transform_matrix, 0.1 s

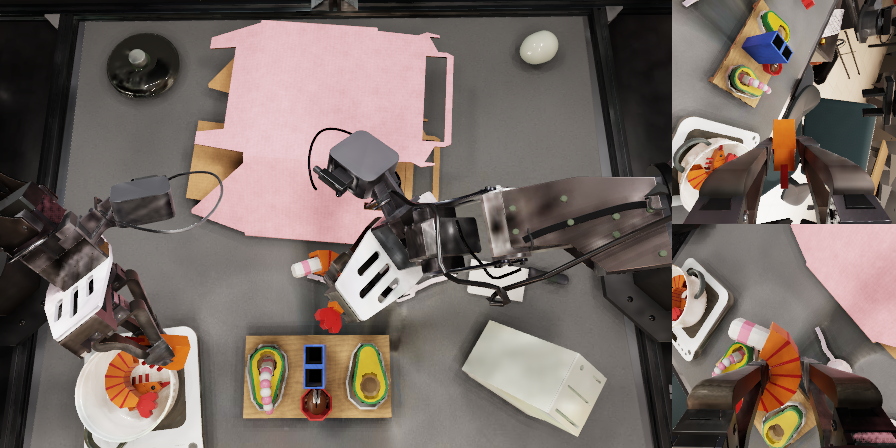R -28 -7 174, -1 54 -84, 68 -62 -40, 24. L -105 168 214, -53 -49 -69, -56 -41 72, 19. Camera -107 -8 698, 24 1 -97, -1 -100 -1
right matrix: 0.736 0.677 -0.005 -0.028 0.570 -0.616 0.544 -0.007 0.365 -0.403 -0.839 0.174; gripper: 0.024
left matrix: 0.640 -0.560 -0.526 -0.105 -0.767 -0.415 -0.490 0.168 0.056 0.717 -0.695 0.214; gripper: 0.019

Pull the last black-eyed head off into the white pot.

right matrix: 0.736 0.677 -0.006 -0.028 0.571 -0.615 0.544 -0.007 0.365 -0.403 -0.839 0.174; gripper: 0.000
left matrix: 0.483 -0.682 -0.548 -0.118 -0.873 -0.326 -0.363 0.183 0.069 0.654 -0.753 0.209; gripper: 0.000
